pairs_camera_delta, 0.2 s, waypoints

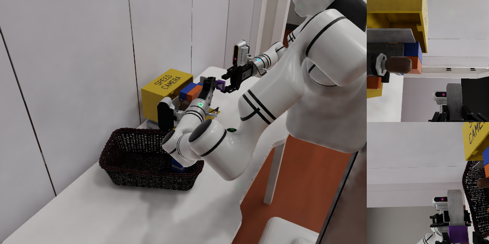R 136 -125 1045, -70 42 -58, 0 81 59, 41. L 90 -120 1035, 31 -55 77, 0 -81 -58, 26. Camera 731, 0 -81 -58

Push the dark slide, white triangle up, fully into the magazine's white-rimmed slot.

R: position x=-9 y=+3 z=-5 rotation rx=+0.0 ry=-0.1 rz=+0.1 grip=-4 | L: position x=+1 y=+1 z=+0 rotation rx=+0.1 ry=+0.3 rz=+0.0 grip=-26
